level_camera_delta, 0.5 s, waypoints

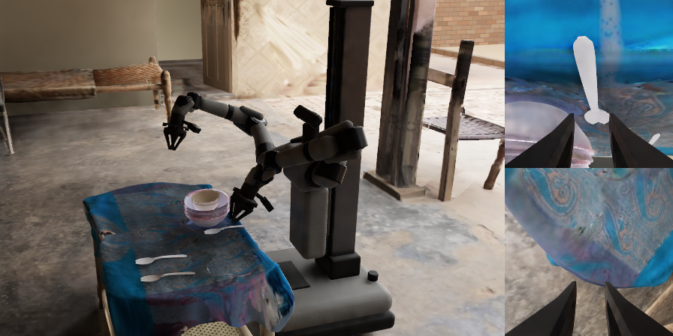R -322 674 2095, -18 93 -33, -45 -38 -81, 24. L -64 802 1700, -48 87 -13, 30 3 -95, 29. Base. Camera 846, 0 34 94, 100 0 0

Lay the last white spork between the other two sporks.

R500500500500500500501 L504518502500501499501 B500500500
